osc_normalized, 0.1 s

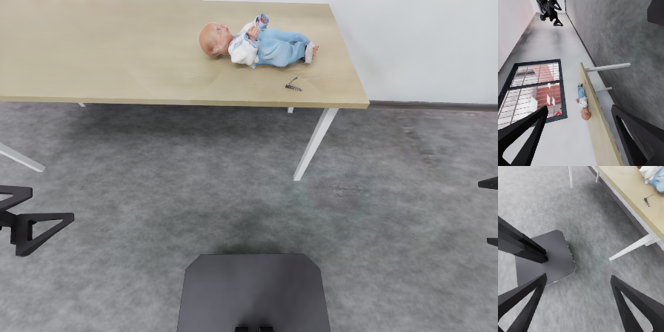R 303 -368 171, 30 64 -71, 91 -42 0, 99. L 303 321 190, 43 -88 -22, -4 23 -97, 99. Base. Camera 217 24 465, 50 -1 -87, -1 -100 1

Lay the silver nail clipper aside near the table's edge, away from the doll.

[0.000, 0.000, 0.000, 0.000, 0.000, 0.000, -0.98, 0.000, 0.000, 0.000, 0.000, 0.000, 0.000, -0.98, 0.031, 0.006, 0.000]
